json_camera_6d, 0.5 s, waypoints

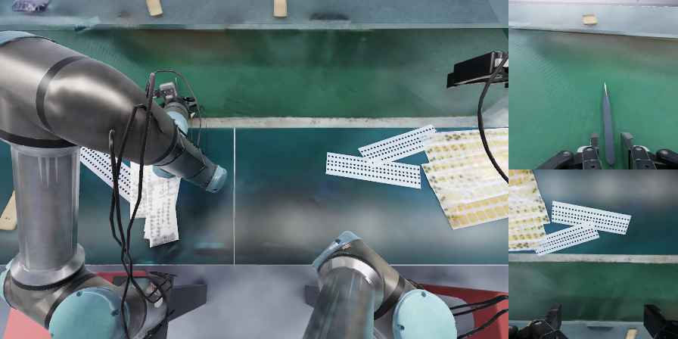R 360 -142 413, 2 -12 99, -100 0 2, 88. L -274 -252 933, -19 -48 86, 97 -23 9, 28. Camera 769, -1 -39 -92
{"right": {"position": [0.360, -0.142, 0.413], "rotation": [0.007, 0.993, 0.116, -1.000, 0.005, 0.017], "gripper": 0.088}, "left": {"position": [-0.274, -0.252, 0.933], "rotation": [-0.157, -0.846, -0.509, 0.969, -0.232, 0.087], "gripper": 0.028}}

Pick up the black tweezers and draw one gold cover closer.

{"right": {"position": [0.360, -0.142, 0.413], "rotation": [0.007, 0.993, 0.116, -1.000, 0.005, 0.017], "gripper": 0.088}, "left": {"position": [-0.274, -0.250, 0.935], "rotation": [-0.161, -0.848, -0.505, 0.967, -0.237, 0.089], "gripper": 0.000}}
